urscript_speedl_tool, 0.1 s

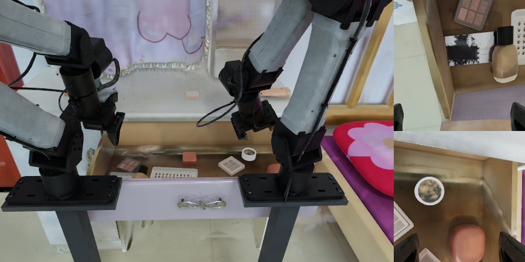R 185 431 663, 34 83 44, 91 -41 8, 68. L -229 384 547, 0 98 18, 99 2 -12, 88. Camera 413, 1 55 84, 100 -3 0

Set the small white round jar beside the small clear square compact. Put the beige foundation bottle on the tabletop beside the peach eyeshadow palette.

speedl(in_tool([-0.076, -0.053, 0.041, -0.04, 0.20, 0.55]), a=5) # right
rq_move(75) # right
speedl(in_tool([-0.011, 0.119, 0.066, 0.05, -0.02, 0.04]), a=5) # left
rq_move(24) # left
